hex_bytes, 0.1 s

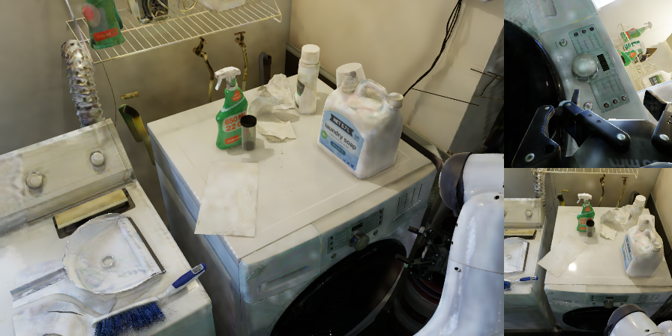R 400 894 658, -89 -5 45, 23 -91 34, 87. Camera 925, 0 69 73, 100 0 0

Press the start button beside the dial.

done
